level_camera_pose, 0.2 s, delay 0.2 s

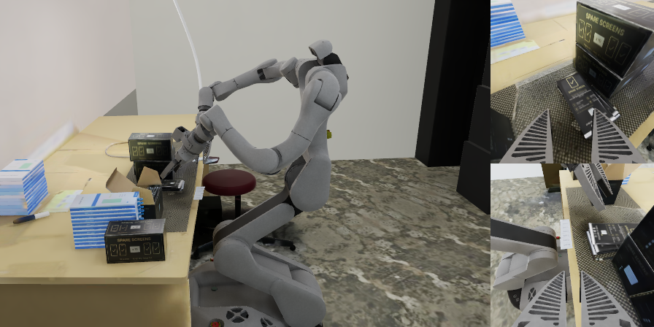R -207 739 2066, -6 77 -64, -100 0 8, 24. L -316 716 1854, -57 74 35, 52 -1 86, 74. Base. Camera 823, 0 34 94, 100 0 0
R448685766494577436400500508024 L421679714443574535552499586074 B500500500

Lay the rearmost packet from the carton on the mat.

R448685766494577436400500508025 L426675701455578543572504569058
